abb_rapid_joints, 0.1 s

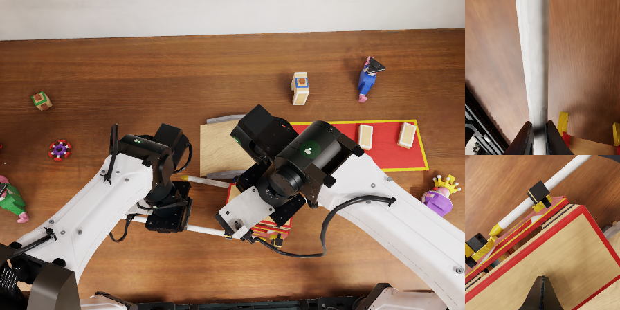R joints 42 89 80 -73 -11 -88, 201 -20 194, -4 24 -97, 77 63 12, 0. L joints -22 90 58 -68 16 -99, 187 129 93, -29 -21 -94, 95 -20 -25, 10. Camera 66 30 793, 36 -1 -93, -3 -100 0
T_ROB_R: MoveAbsJ [42.4,89.0,80.3,-73.3,-11.2,-87.5], vmax, fine, tool0;
T_ROB_R: g_MoveTo 0.0;
T_ROB_L: MoveAbsJ [-21.6,90.3,58.0,-68.1,16.3,-99.2], vmax, fine, tool0;
T_ROB_L: g_MoveTo 10.0;

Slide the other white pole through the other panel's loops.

T_ROB_R: MoveAbsJ [43.1,90.4,79.5,-73.6,-11.5,-87.7], vmax, fine, tool0;
T_ROB_L: MoveAbsJ [-25.0,91.9,59.9,-68.6,15.9,-101.2], vmax, fine, tool0;
T_ROB_L: g_MoveTo 0.0;
